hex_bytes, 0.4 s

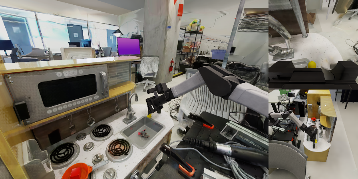R 136 439 675, -44 69 58, 80 1 60, 55. Camera 481, 1 36 93, 100 -2 0

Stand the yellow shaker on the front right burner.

7F280487E800800800421
